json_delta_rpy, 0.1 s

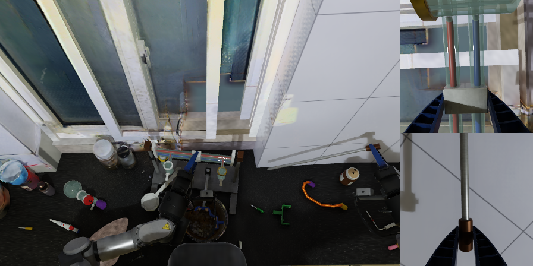R 449 -557 393, 98 17 -13, -2 65 76, 18. L 492 4 242, 92 -39 1, 1 0 -100, 52. Camera 45 -24 1316, 45 1 -89, -1 -100 -2

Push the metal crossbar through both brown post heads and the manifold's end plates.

{"right": {"position": {"x": -4.5, "y": -1.2, "z": -14.4}, "rotation": {"roll": 6.5, "pitch": -2.9, "yaw": -0.6}, "grip": 0.00}, "left": {"grip": 0.11}}
